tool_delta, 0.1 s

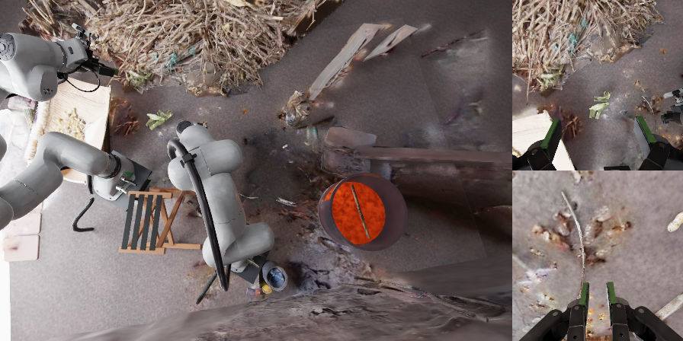R -313 1334 400, -2 100 -2, 98 2 -19, 26. L -581 863 604, 23 87 44, 88 1 -48, 91. Camera 1424, 0 98 21, 100 0 0

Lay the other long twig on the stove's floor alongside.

R514480547498502501501
